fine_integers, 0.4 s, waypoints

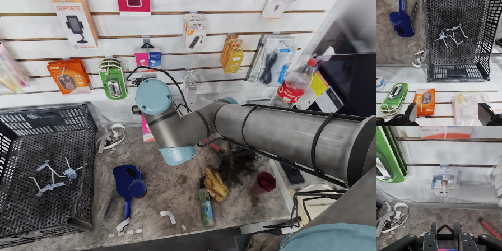R 504 -5 339, 52 0 -86, 2 -100 2, 27. L 380 363 623, 49 1 -87, 0 100 0, 88. Camera 59 -2 930, 52 -16 -84, -16 -98 9
50358,-517,33889,30174,376,8403,2723,38045,36255,62316,-38,26336,80,8759

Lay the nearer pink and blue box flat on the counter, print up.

50270,-621,15882,31065,146,4644,30,38045,36255,62318,-38,26336,79,8760
